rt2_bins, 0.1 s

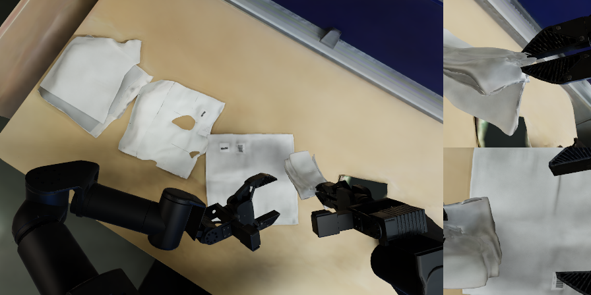R 420 -39 236, 6 28 -96, 75 62 23, 9. L 359 38 187, 73 -57 -38, -69 -57 -45, 106. Camera 296 193 1015, 11 6 -99, 52 -86 0

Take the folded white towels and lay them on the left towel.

0 128 128 127 128 128 128 255 128 128 128 128 128 128 6
